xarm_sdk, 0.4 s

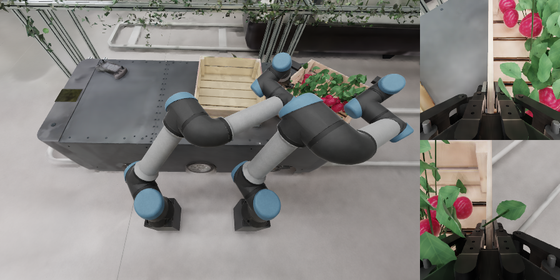R 487 -800 135, 38 -38 -84, -70 -71 1, 9. L 624 -416 137, 42 -41 -81, -70 -71 0, 8. Camera -151 9 832, 51 -2 -86, 0 -100 2
right.set_servo_cartesian([487.0, -799.6, 135.2, 179.5, -32.9, -44.2])
right.set_gripper_position(85)
left.set_servo_cartesian([624.1, -415.6, 136.7, 179.9, -35.7, -44.5])
left.set_gripper_position(84)

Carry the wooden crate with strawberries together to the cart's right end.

right.set_servo_cartesian([488.8, -798.8, 127.7, 179.8, -32.7, -44.2])
right.set_gripper_position(0)
left.set_servo_cartesian([623.3, -413.9, 125.7, 180.2, -35.0, -44.7])
left.set_gripper_position(0)
